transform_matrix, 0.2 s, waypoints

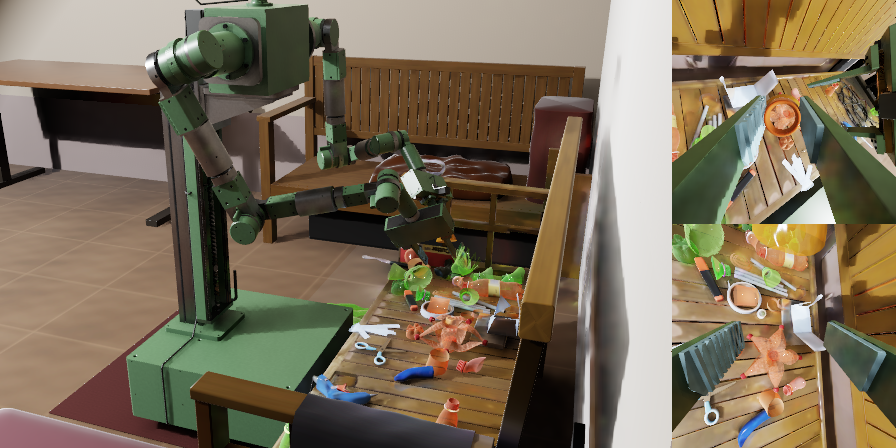R 572 -31 237, 36 47 -80, 92 -5 38, 72. L 568 67 289, 57 -52 -64, -38 -86 35, 30. Base. Camera 872 -1655 916, -31 89 -34, 94 33 0
right matrix: -0.145 0.922 0.359 0.572 0.879 -0.047 0.475 -0.031 0.455 0.385 -0.803 0.237; gripper: 0.072
left matrix: 0.730 -0.382 0.566 0.568 -0.047 -0.855 -0.516 0.067 0.681 0.350 -0.643 0.289; gripper: 0.030
base: 0.000 0.000 0.000

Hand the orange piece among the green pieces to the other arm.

right matrix: -0.151 0.938 0.312 0.561 0.800 -0.069 0.595 0.004 0.580 0.340 -0.740 0.271
left gripper: 0.025
